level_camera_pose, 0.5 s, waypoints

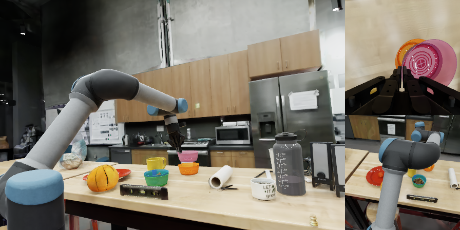R 26 148 1154, 18 97 -14, 77 -23 -59, 3. Camera 274, 0 -5 100, 100 8 0
R507537538518597486577477441003

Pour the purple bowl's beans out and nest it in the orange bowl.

R506538539518597486577477441000
